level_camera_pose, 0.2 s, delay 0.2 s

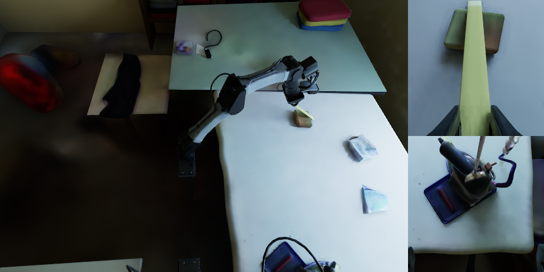R 224 648 -84, 48 87 5, 9 1 -100, 98. L 416 796 669, 39 92 6, 13 1 -99, 25. Camera 967, 0 85 52, 100 0 0
R556662229548587505509501400098 L604699417539592506513501401025

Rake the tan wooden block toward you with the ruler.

L602702419539592503506501400000
